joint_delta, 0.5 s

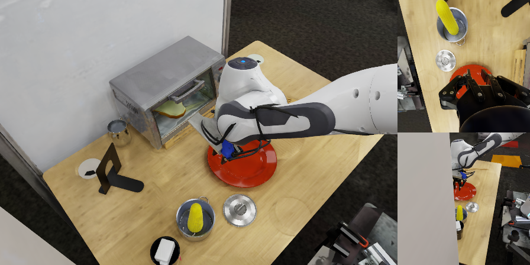R joints 14 13 -7 -115 13 129 92, 589 100 145, 0 14 -99, 100 -8 -1, 38. Camera 262 486 902, 46 -42 -78, -67 -74 0

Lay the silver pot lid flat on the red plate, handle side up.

R554371539231376640619501
